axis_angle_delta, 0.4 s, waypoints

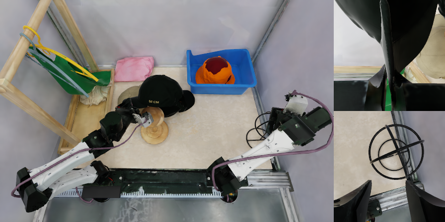R 158 -469 290, 67 -23 -70, -26 -96 8, 57. L 286 147 290, 92 -36 -16, -25 -21 -95, 2. Camera -166 -38 983, 50 2 -87, 1 -100 -2

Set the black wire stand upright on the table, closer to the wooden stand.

right position: -2.6 -3.4 -1.7; rotation: 0.70 0.70 0.14 8.9; gripper: 5.0
left position: -1.8 1.8 -3.0; rotation: 0.94 -0.06 0.34 11.5; gripper: 0.0
